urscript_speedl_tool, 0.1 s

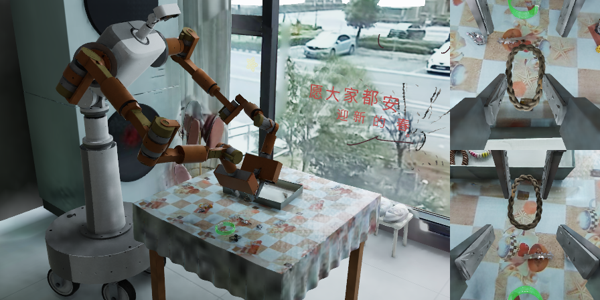R 77 793 1645, 32 85 42, 81 -1 -59, 60. L 111 804 1692, -32 84 -43, -81 0 59, 34. Camera 881, 0 34 94, 100 0 0

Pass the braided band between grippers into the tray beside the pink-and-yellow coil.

speedl(in_tool([-0.006, -0.006, 0.006, 0.00, 0.00, 0.00]), a=5) # right
rq_move(76) # right
speedl(in_tool([0.000, 0.000, 0.000, 0.00, 0.00, 0.00]), a=5) # left
rq_move(162) # left
